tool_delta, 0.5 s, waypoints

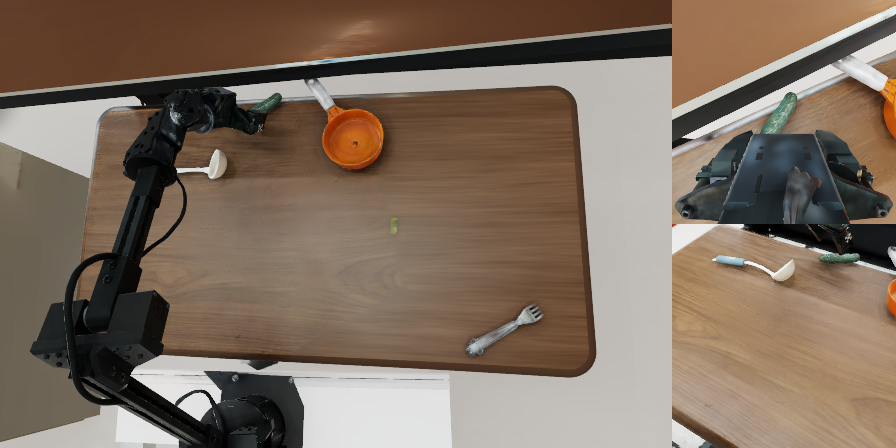R -261 648 302, 24 87 44, 89 -2 -45, 52. Camera 711, -18 96 20, 98 19 0

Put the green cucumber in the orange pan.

R491491546500502503500
